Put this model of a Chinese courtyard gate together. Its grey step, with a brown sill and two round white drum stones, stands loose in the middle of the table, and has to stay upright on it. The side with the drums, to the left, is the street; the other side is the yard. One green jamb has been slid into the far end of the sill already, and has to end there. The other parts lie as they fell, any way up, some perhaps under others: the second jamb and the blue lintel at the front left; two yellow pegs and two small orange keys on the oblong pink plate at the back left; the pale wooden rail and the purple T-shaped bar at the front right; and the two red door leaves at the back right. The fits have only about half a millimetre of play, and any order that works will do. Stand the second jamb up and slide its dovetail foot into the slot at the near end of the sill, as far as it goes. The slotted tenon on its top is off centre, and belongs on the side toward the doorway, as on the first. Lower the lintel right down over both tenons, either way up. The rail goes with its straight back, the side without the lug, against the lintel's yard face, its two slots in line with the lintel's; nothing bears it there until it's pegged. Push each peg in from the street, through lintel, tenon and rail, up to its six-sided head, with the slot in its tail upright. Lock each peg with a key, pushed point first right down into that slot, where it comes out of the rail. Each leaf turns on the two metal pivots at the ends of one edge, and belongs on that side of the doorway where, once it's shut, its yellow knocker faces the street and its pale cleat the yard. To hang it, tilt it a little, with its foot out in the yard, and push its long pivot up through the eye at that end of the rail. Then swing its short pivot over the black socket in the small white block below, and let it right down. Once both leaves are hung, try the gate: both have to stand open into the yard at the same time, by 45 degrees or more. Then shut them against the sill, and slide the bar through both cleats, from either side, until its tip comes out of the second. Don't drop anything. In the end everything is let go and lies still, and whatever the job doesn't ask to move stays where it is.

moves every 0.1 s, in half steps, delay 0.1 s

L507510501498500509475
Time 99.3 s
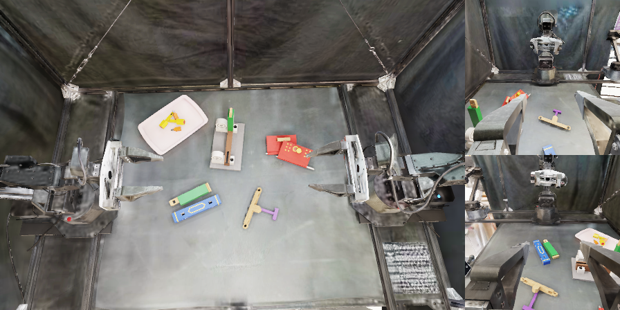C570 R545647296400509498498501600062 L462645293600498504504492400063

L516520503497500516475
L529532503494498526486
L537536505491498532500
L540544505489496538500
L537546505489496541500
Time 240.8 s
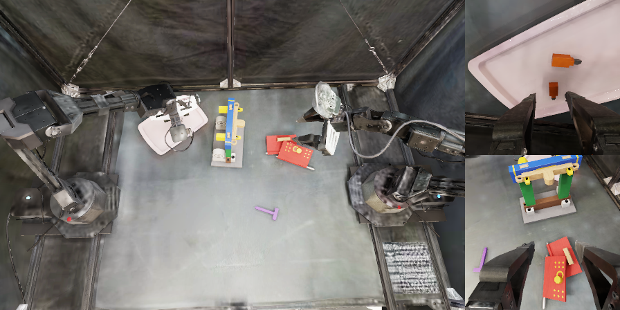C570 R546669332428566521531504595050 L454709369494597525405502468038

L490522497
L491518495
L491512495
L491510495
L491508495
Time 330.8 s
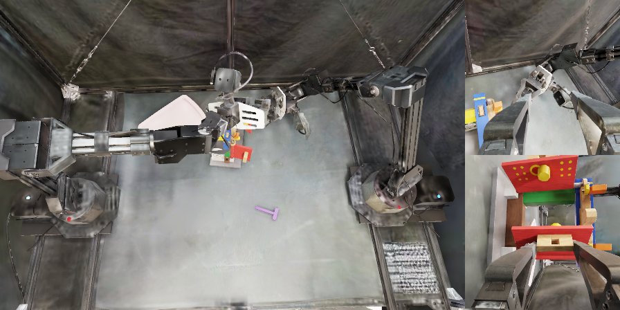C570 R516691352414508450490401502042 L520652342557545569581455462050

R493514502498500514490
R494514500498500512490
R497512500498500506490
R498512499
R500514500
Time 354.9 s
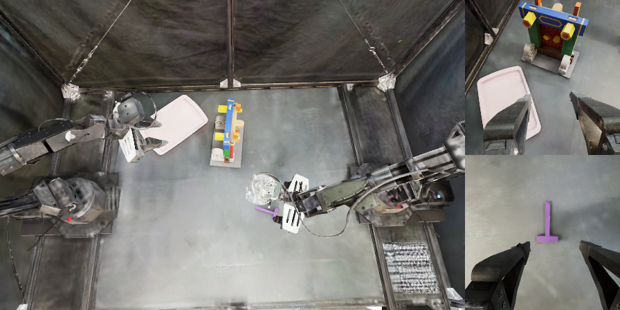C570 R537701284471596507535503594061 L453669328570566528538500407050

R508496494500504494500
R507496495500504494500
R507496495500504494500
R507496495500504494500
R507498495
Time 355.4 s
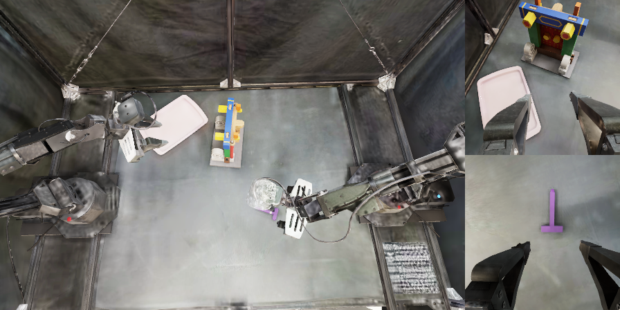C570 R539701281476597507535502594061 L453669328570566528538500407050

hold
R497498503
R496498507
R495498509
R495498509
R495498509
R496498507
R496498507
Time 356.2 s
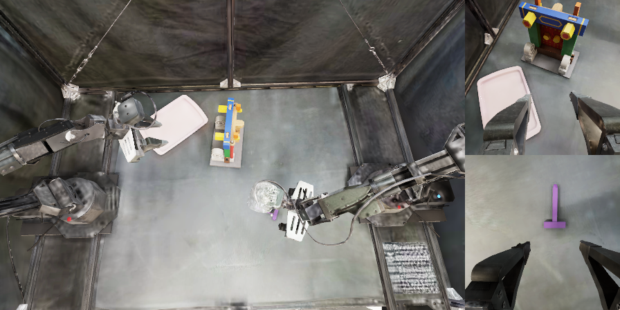C570 R540701280477597507535502594061 L453669328570566528538500407050

R499500507
R499500504
hold
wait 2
R496514502
R492530504497500500500
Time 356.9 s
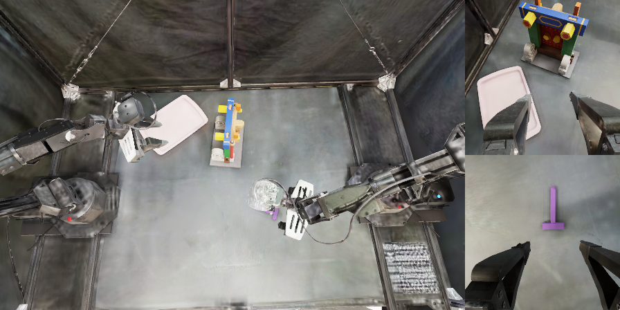C570 R539702280476597507536503593061 L453669328570566528538500407050

R492544506
R496552507
R502550504498500499500
R505538504
R506534502
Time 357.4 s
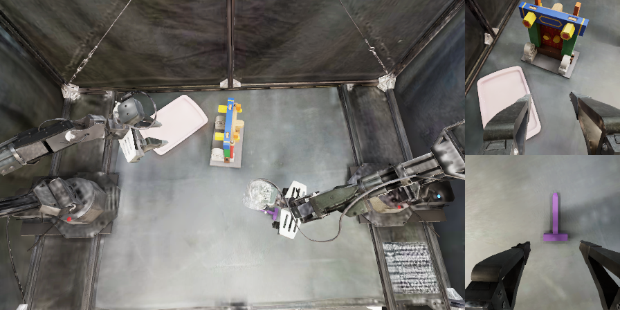C570 R536708281474596505537505593061 L453669328570566528538500407050

R507532504
R507530504
R507530504
R509524505
R507524504
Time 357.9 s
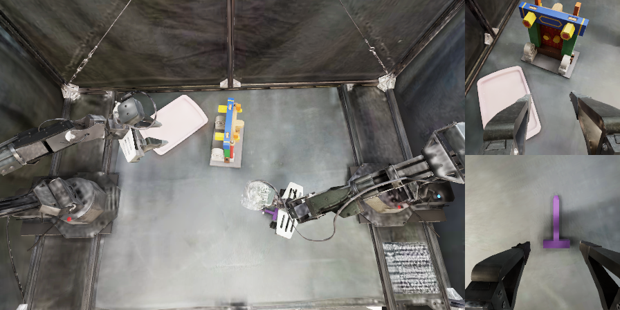C570 R535712281474596505537505593061 L453669328570566528538500407050

R510526503
R510522503
R512516502
R512512502
R512510502
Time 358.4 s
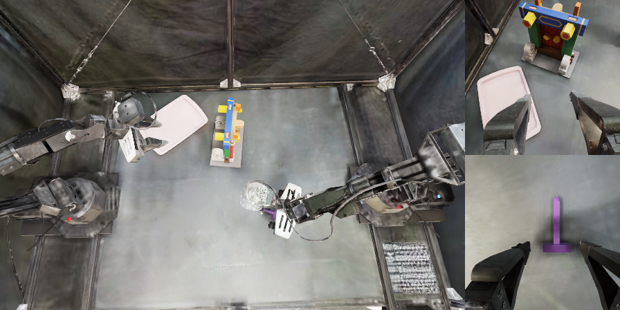C570 R535714281474596505537505593061 L453669328570566528538500407050

R512510502
R512510502
R510508503
R507504501
R504504501
hold
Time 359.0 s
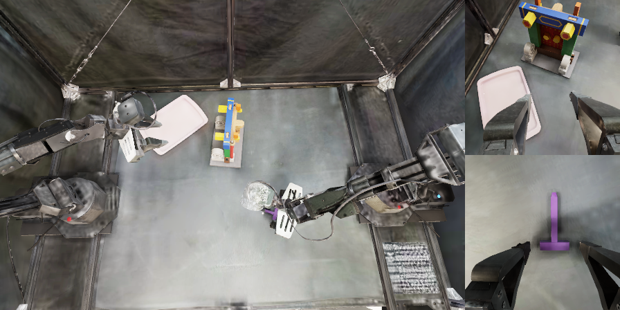C570 R536716282476597505537504593061 L453669328570566528538500407050

hold
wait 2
R500500500498500499460
R500500500498500499460
R500500500500500500460
R500498500500500500465
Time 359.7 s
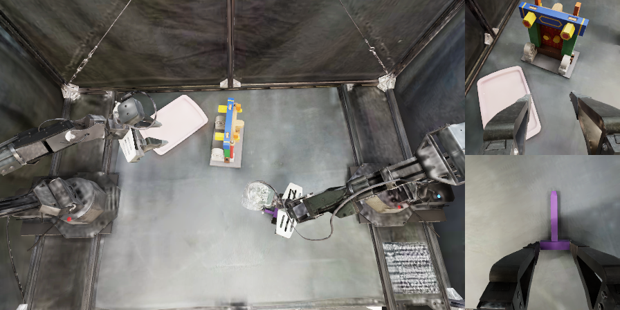C570 R536716282476597505537505593036 L453669328570566528538500407050

R500498500500498500465
R500498500500500500465
hold
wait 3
R498486499
R500474497
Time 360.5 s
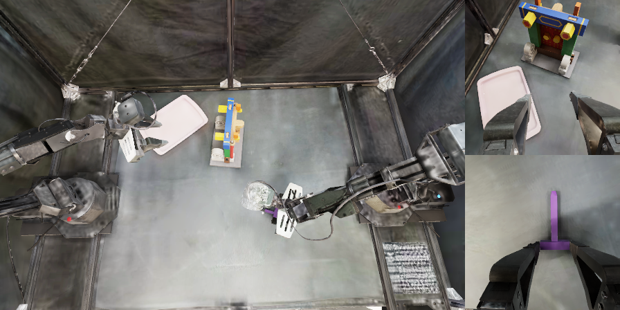C570 R537716282477597505537504593036 L453669328570566528538500407050

R511446496500494506490
R520420496502490513490
R545416499507482519490
R568426503511476525490
R543446518512470529490
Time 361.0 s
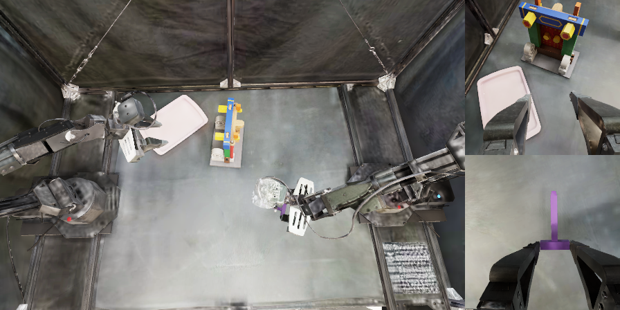C570 R544701283468594507529503596036 L453669328570566528538500407050

R510464532515470531490
R469480542516472527490
R446488548516474524490
R445494543513480519490
R444496544514480517490
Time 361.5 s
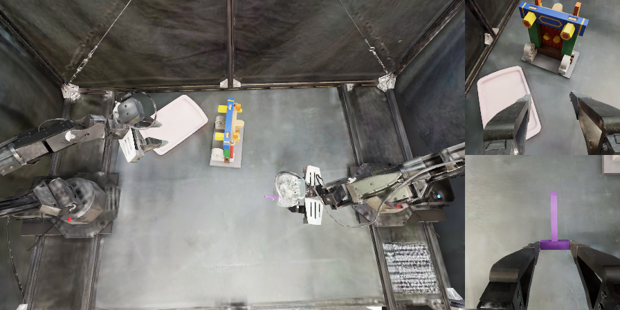C570 R539696292448585508509496600036 L453669328570566528538500407050

R441496547517478520490
R448496540514482517490
R448492545517480517490
R445490550520476520490
R455492541515482516490
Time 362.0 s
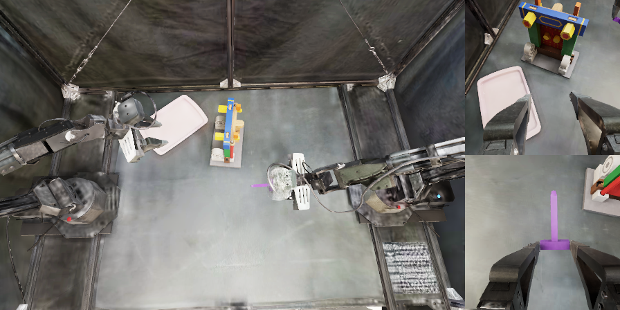C570 R529695302437577510493482598036 L453669328570566528538500407050

R454488545517480517490
R450486549521474518490
R450482565526472522490
R453484571526472522490
R460484569526472522490
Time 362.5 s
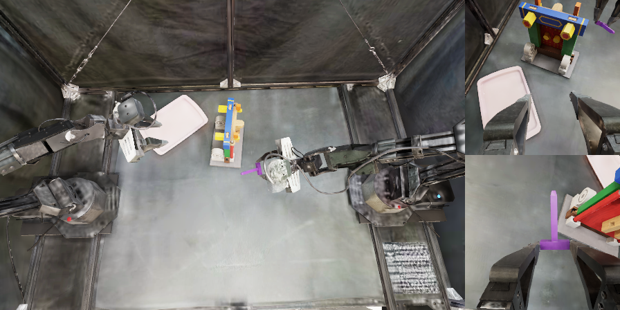C570 R521694315426567509477462590036 L453669328570566528538500407050

R466484565527472523490
R476486566527472523490
R481484565527474523490
R490484565527474523490
R495484561527474523490
